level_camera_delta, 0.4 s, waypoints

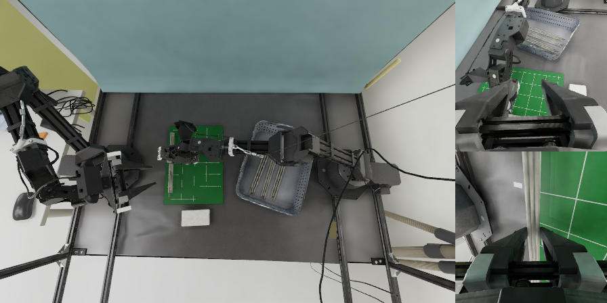R -230 772 183, -58 81 -2, 81 58 2, 17. L -216 532 82, 84 46 28, 26 12 -96, 39. Camera 809, 0 96 27, 100 0 0

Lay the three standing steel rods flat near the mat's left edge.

R502515502500500498494 L500500500500500500501
